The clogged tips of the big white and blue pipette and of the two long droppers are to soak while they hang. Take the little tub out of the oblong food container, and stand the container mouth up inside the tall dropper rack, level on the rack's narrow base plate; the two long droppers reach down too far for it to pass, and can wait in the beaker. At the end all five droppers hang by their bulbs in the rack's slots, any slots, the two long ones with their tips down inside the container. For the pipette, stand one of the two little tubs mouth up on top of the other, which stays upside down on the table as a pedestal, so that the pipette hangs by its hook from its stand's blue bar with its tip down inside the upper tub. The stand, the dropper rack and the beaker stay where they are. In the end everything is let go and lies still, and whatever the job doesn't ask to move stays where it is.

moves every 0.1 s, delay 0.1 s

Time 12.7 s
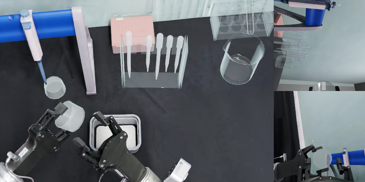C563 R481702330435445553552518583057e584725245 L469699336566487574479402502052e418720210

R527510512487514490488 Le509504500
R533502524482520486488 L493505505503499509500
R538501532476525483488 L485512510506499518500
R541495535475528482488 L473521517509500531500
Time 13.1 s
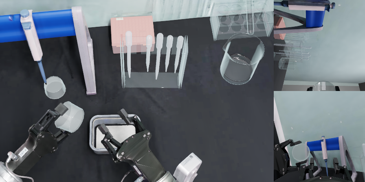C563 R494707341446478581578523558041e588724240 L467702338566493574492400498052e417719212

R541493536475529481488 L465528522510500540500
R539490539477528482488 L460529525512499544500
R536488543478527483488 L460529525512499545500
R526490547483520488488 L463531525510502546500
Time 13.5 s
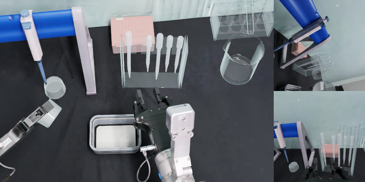C563 R511709358485523596599508514025e578725247 L452715346560524577552416486052e406713220

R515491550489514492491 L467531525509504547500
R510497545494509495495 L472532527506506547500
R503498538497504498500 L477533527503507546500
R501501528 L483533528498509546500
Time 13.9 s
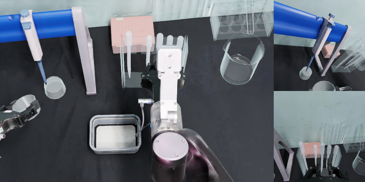C563 R515707375500533594600501499017e563723261 L439730356539553575592468476052e396704232

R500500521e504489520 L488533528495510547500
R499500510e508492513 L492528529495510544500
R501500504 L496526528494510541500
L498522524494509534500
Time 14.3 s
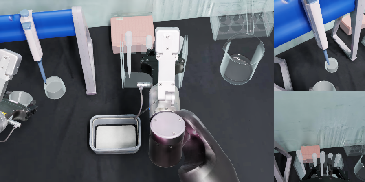C563 R515707380501533594600501499017e563720267 L433744366505576565590525464052e396698252

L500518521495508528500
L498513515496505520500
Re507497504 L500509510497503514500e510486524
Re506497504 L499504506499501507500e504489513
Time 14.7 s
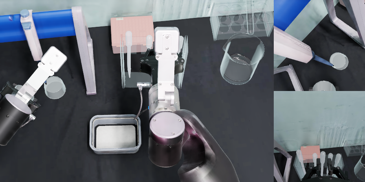C563 R515707380500534594600501499017e564720267 L433750372487579560575547454053e401693265

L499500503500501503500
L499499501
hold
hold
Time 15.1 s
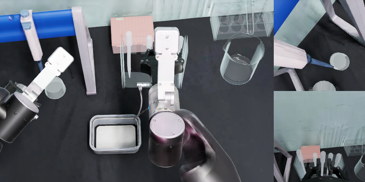C563 R515707380501534594600500499017e565719269 L433751373485579560574549454053e403691269

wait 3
R501503509 L507504505500500501508
R501505517 L514508510
R502507521 L520510513499500500500
R501508520 L520509513
R501509515 L517502511
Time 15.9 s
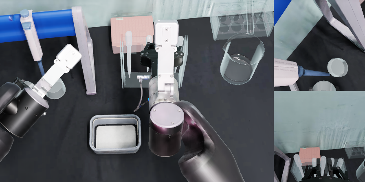C563 R515710388501534594600500499017e565717271 L438754377484579559573549453053e407692272

R500509510e505494508 L514498508e510492513
R500508507e506495507 L510495507e507490512
R501507506 L508493508
R500504503 L509494506
